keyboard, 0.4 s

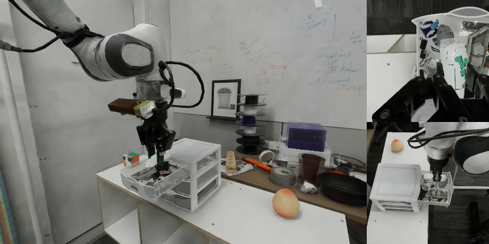R -86 200 493, -2 100 1, -78 -2 63, 34. Camera 396, -1 19 98, 100 3 0

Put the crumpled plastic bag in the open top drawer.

> x34
